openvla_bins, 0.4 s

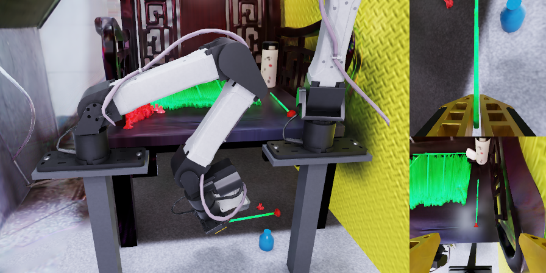R 254 -363 812, -5 60 80, 100 -3 8, 94. L 34 230 842, 28 59 76, 40 64 -65, 5. Camera 638, 0 -92 -39

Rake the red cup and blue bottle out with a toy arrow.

128 128 128 128 128 128 255 128 118 114 121 121 123 0
